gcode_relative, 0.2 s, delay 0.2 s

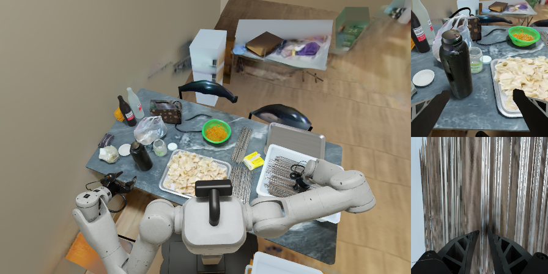R 234 -476 82, 3 8 -100, 92 -40 -1, 17. L 256 404 275, 75 -31 -58, -36 -93 3, 82. Camera -190 25 1287, 55 -1 -84, -3 -100 -1

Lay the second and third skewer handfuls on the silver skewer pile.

T1 G91 G1 X-0.8 Y0.5 Z-2.7 A0.0 B0.0 C0.0 S15.8
